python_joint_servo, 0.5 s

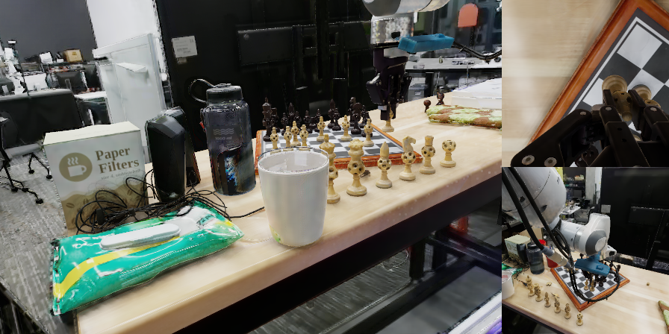R joints -5 -10 -8 -140 -1 130 -12, 449 -105 95, -1 1 -100, 1 100 1, 20. Camera -72 584 266, 83 -46 -33, -51 -85 -9
arm.servo_j([-0.093, -0.175, -0.138, -2.440, -0.009, 2.276, -0.216])
arm.gripper.move(0.020)

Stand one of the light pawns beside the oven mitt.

arm.servo_j([-0.152, -0.055, -0.231, -2.299, 0.001, 2.256, -0.382])
arm.gripper.move(0.000)
